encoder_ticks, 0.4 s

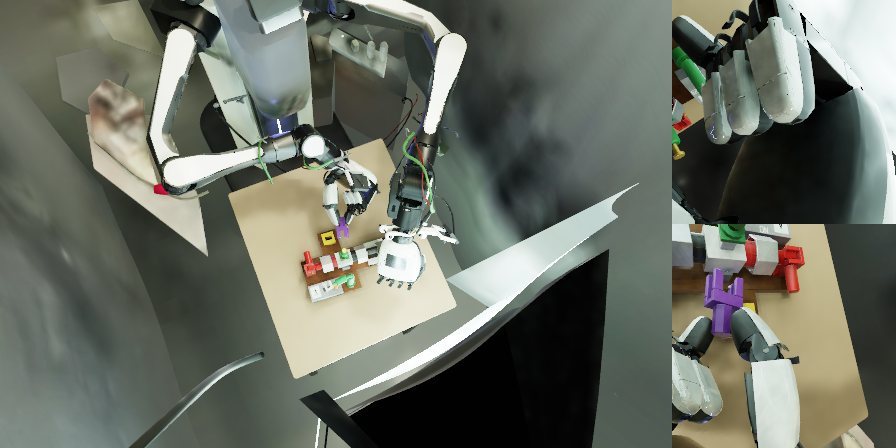R joints -17 -93 47 -48 -50 -92, 391 31 76, 32 -56 -76, -14 -82 55, 13, tips 43 93 64, 45 53 69, 22 75 5, 35 74 -9, 46 75 -28. L joints 7 -76 83 8 30 67, 531 118 104, -38 -23 -90, 82 -53 -21, 35, tips 38 -104 73, 39 -43 75, 22 -73 14, 36 -74 -2, 51 -73 -16. Camera 766 -135 1452, -26 10 -96, 37 93 0
1849,992,2588,1504,1477,1001,13,43,93,64,45,53,69,22,75,5,35,74,-9,46,75,-28,2124,1179,2988,2142,2386,2814,35,38,-104,73,39,-43,75,22,-73,14,36,-74,-2,51,-73,-16

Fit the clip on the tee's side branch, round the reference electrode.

1830,1006,2565,1538,1421,817,0,44,93,64,45,53,69,22,75,5,35,74,-9,46,75,-28,2124,1179,2988,2142,2386,2814,40,38,-104,73,39,-44,75,22,-73,14,36,-74,-2,51,-73,-16
